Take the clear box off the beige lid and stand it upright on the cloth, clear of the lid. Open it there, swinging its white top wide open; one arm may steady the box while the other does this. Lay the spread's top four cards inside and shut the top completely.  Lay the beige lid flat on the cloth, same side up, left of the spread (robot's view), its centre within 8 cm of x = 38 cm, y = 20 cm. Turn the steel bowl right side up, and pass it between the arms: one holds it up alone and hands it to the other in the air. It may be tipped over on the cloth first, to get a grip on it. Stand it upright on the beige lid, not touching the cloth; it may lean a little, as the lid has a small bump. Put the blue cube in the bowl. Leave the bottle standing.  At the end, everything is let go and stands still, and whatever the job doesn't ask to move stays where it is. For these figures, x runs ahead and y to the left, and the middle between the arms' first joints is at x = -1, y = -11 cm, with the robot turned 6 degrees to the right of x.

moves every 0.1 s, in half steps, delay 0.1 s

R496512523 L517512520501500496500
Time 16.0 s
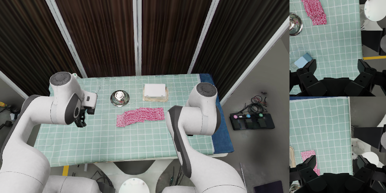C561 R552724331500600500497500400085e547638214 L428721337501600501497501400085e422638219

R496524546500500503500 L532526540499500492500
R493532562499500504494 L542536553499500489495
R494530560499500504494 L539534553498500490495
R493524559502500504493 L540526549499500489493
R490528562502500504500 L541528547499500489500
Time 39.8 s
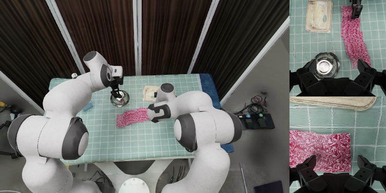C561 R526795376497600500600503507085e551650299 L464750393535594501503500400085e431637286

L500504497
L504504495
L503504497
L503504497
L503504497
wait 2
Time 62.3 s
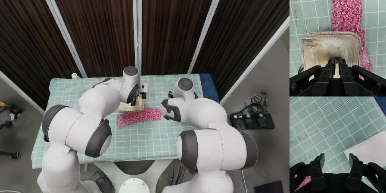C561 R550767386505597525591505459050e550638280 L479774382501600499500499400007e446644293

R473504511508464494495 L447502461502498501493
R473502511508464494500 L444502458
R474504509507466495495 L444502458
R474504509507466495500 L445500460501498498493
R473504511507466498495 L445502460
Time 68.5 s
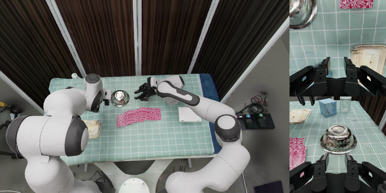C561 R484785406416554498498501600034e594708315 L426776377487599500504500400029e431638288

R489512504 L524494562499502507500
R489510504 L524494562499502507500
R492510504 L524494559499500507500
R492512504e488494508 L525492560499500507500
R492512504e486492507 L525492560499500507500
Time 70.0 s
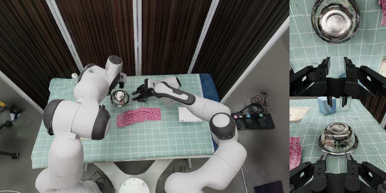C561 R480790406416554498498501600034e590709317 L439777405474597499502499400029e444652306

R497504503 L509512505
R496504502 L509512505
R497504503 L507508504
R499504504 L506502502
R499502504 L503498503
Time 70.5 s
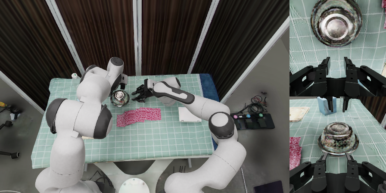C561 R479790406416554498498501600034e589708318 L440780406474597499502499400029e445654308

hold
hold
hold
hold
hold
hold
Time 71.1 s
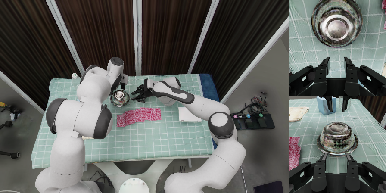C561 R479790406416554498498501600034e589708318 L441779406475597499502500400029e445654308

hold
R489510501 L500514500
R476518504 L502530501500500503500
R472520503 L504540501
R479512503 L506538502
R493504502 L506522502
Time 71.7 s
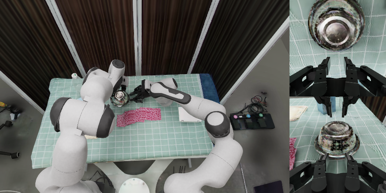C561 R474793406416554498498501600034e586710319 L441785406474596499502499400029e447657310

R499504502 L504516501
R498506499 L509508502
R498508499e492490504 L510504501
R499506502e492490504 L512500502
R499508502 L511500499
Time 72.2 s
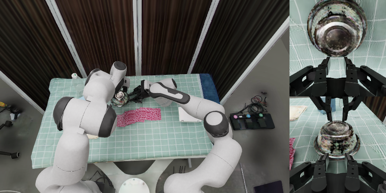C561 R474794407416554498498501600034e585711320 L443788406474596499501500400029e448658311

R500510500 L513502500
R501512498 L516504500
R501512498 L513504500
R501512498 L518504500
R501512498 L524504499
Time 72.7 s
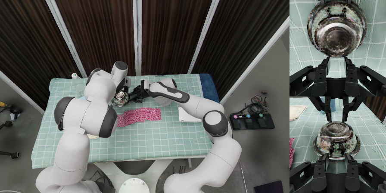C561 R474794407416554498498501600034e584710320 L444788406473596499502500400030e449659311

R501512498 L527506499
R498512499e493494502 L524506499
R497512497e492494504 L518506500
R497512497 L518506500
R497512497 L518506500
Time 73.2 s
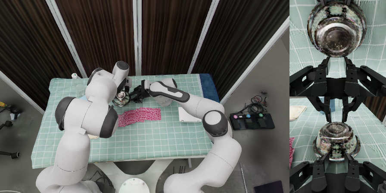C561 R474794407416554498498501600034e584709320 L446788406473596499502500400030e449659311

R497512497 L518506500
R497512497 L517506498
R497512497 L517506498
R497512497 L518506500
R497510497 L526502501
R497508497 L534498500501498496500
R497508497 L534494500
R494508495 L528492497499500494500
R494508495 L523490498499500494500
R494506495 L520488498501500493500
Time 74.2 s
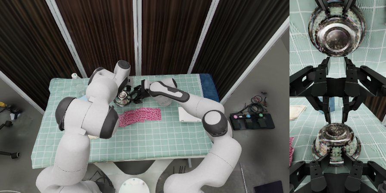C561 R474795407416554498498500600034e584709320 L449786406475597499502500400030e449658310

R498500496 L521484499501500493500
R501494498 L520482498501500493500
R506488499 L511480499499500494500
R507488498 L510480498498500493500
R508490496 L515480497498500493500
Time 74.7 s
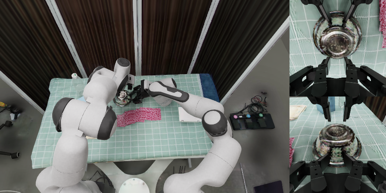C561 R474794407416554498498500600034e584708321 L453782407479598500502500400030e448656308

R508492499 L520478498499500494500
R510492501 L521478499501500493500
R510490501 L520478498499500492500
R508490499 L518480497499500492500
R508490499 L520480498498500493500
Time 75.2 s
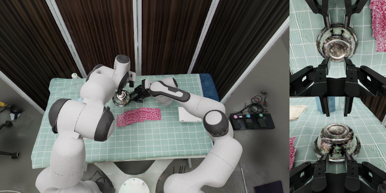C561 R475793407416554498498501600034e585707320 L458776407486599500502500400030e447653306

R510492498 L525480498498500493500
R510492498 L527480499499500492500
R510492498 L526482501501500493500
R510492501 L527486499501500493500
R510494501 L530488499499500492500
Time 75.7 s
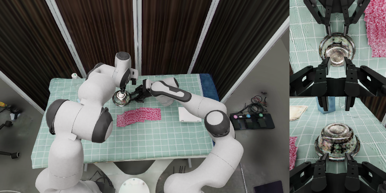C561 R477793407416554498498501600034e586707319 L464771407492600500502500400030e446652305

R511496499 L531488500499500492500
R511498499 L533488501499500492500
R514500499 L538490501499500492500
R518502500 L543494499499500489500
R524502499 L544496500499500489500
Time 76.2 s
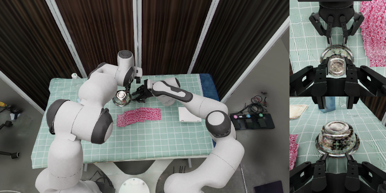C561 R480793407416555498498501600034e587707319 L474768407500600500502500400030e446652304

R528500500 L546500502499500489500
R531498500 L549502504501500490500
R527496499 L529484503501500493500
R523496498 L506464502
R518496500 L484444500
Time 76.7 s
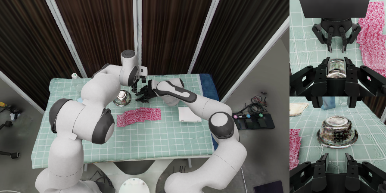C561 R486794407416554498498501600034e590707317 L484766407508600500502500400030e447652304

R518494500 L476440498
R521494499 L467458493497494500500
R521494499 L462472486493486499500
R521494499 L454492477488476495500
R520496498 L449500473485468493500
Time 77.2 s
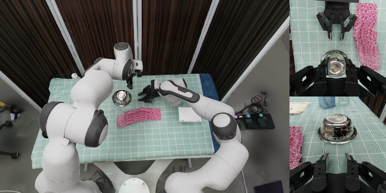C561 R491794407416554498498501600034e592706316 L476755405510599496513495401030e442647300

R523494498 L445506472484468492506
R523494498 L448506472484468492506
R530492499 L449504473484468492507
R537490499 L448504472484468494500
R541488498e527502481 L448504472484466494505
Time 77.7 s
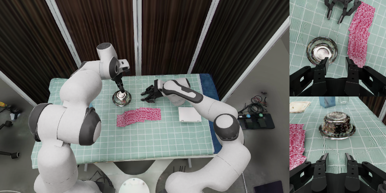C561 R497793407416554498498501600034e595705313 L461757398520597486542478412038e436645299

R541488498e527502481 L451504472484468492500
R545486499493510496500 L451504472484468492500
R554486501482520493500 L448504475484468492500
R558480499479524491500 L451502475485468493500
R555478499478522492500 L451504472485466493500
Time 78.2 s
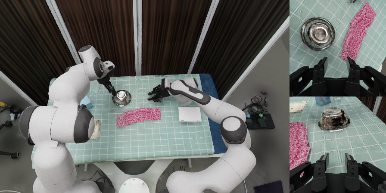C561 R509791408418557501508509599034e600702310 L449758392531593480562464430041e432644298

R533476498478524492500 L449504471485466493507
R513474497476526491500 L451504472484468492507
R498468496476526491500 L449504473484468492507
R501470498478524492500 L452504476485470493500
R506482499487514494500 L472502484490482497500
